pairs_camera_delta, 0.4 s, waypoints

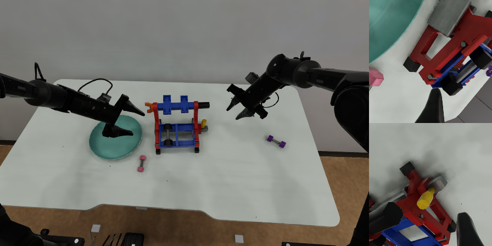R 169 -36 661, -37 46 81, 77 63 0, 34. L -164 -1 644, 72 29 63, 51 -83 -21, 72. Camera 658, 0 -58 -82

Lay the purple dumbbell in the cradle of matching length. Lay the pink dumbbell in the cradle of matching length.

R: position x=+56 y=+21 z=+11 rotation rx=+6.5 ry=-6.8 rz=-19.2 grip=+1 | L: position x=+1 y=+23 z=-7 rotation rx=+3.7 ry=-5.1 rz=+13.2 grip=-1
